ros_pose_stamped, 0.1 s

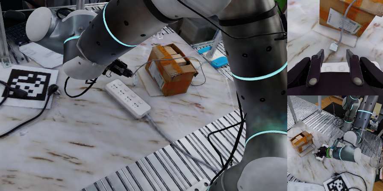R 603 -64 102, 1 -78 -63, -98 -14 16, 47. Camera -21 472 794, 49 -53 -70, -55 -81 23
pose: {position: {x: 0.6032, y: -0.0641, z: 0.1016}, orientation: {x: 0.705, y: -0.563, z: 0.273, w: 0.333}}
gripper: {position: 0.0472}

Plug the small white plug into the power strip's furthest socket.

pose: {position: {x: 0.6094, y: -0.0694, z: 0.0927}, orientation: {x: 0.668, y: -0.589, z: 0.289, w: 0.351}}
gripper: {position: 0.0469}
